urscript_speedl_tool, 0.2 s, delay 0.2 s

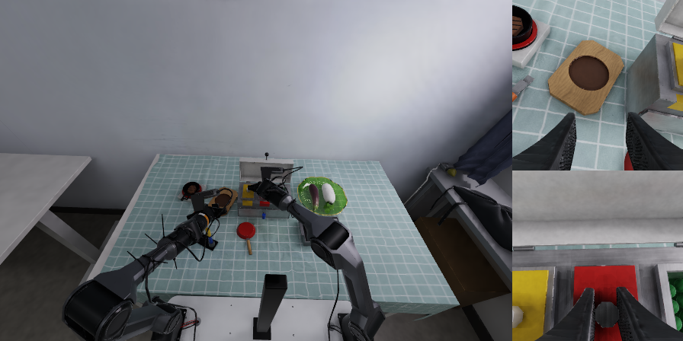R 57 713 590, 3 76 65, 100 -1 -4, 16. L -157 688 462, 9 62 78, 97 -25 8, 36. Camera 865, 2 71 70, 100 -2 0

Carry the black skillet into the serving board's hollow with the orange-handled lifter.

speedl(in_tool([0.001, 0.000, -0.002, 0.00, 0.00, 0.00]), a=5) # right
rq_move(252) # right
speedl(in_tool([0.075, -0.066, 0.035, 0.05, 0.13, 0.04]), a=5) # left
rq_move(163) # left
